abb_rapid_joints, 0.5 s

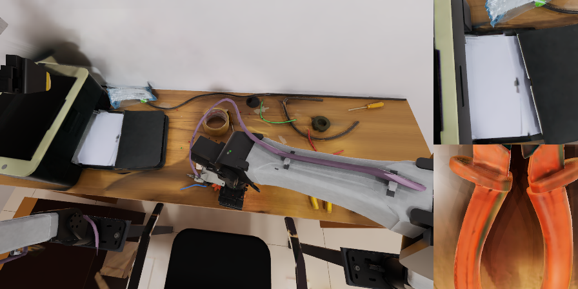R joints 67 129 102 -63 0 -15, 166 -7 36, -1 -1 -100, 99 -13 -1, 77. L joints 12 77 98 -82 5 12, 277 443 319, 48 1 -87, -2 -100 -3, 94. Camera 54 4 559, 42 10 -90, 11 -99 -6
T_ROB_R: MoveAbsJ [66.9,129.1,101.7,-63.4,-0.2,-15.2], vmax, fine, tool0;
T_ROB_R: g_MoveTo 76.8;
T_ROB_L: MoveAbsJ [11.9,76.6,97.6,-82.3,5.2,12.3], vmax, fine, tool0;
T_ROB_L: g_MoveTo 94.3;

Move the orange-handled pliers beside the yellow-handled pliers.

T_ROB_R: MoveAbsJ [66.5,130.7,97.4,-57.2,-0.4,-14.1], vmax, fine, tool0;
T_ROB_R: g_MoveTo 77.6;
T_ROB_L: g_MoveTo 94.4;
